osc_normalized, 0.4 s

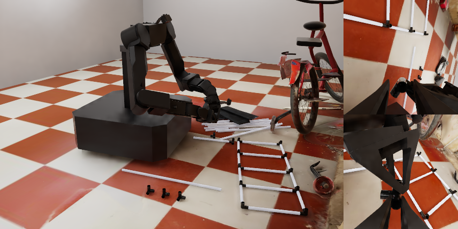R 519 -67 245, 44 75 -49, 90 -38 22, 14. L 530 -32 244, 36 -61 -71, 16 -71 69, 37. Base. Camera 851 -1697 878, -32 88 -34, 94 34 0

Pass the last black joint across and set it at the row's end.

[-0.018, -0.059, 0.045, 0.002, 0.000, 0.002, 1.00, -0.036, 0.031, 0.124, -0.005, -0.015, -0.008, 0.23, 0.000, 0.000, 0.000]
